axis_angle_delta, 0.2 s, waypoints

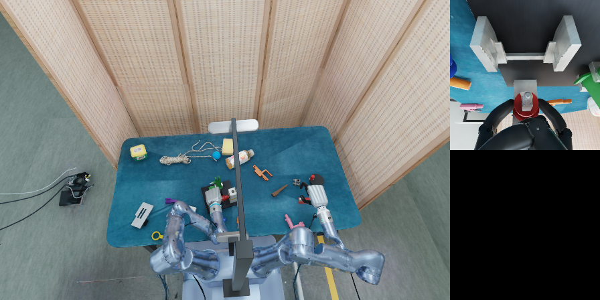R 320 -364 194, 36 72 -59, 85 0 52, 31, tips -32 98 112, -52 121 134, -52 87 95, -55 85 65, -70 83 53. L 366 30 60, 17 -68 -71, 97 23 1, 29, tips 21 100 115, 44 120 138, 38 76 82, 48 74 63, 62 70 51. Camera -181 36 1406, 54 -2 -84, -6 -100 -1

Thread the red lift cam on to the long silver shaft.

right position: 0.0 0.0 0.0; rotation: -0.15 0.96 0.25 0.1; gripper: 3.5; thumb: 0.0 0.0 -0.1; index: 0.0 0.0 0.0
left position: 0.0 -0.4 0.0; rotation: -0.39 0.17 -0.90 0.2; gripper: 0.0; thumb: 0.0 0.0 0.1; index: 0.0 0.0 0.0; little: 0.0 0.0 0.0
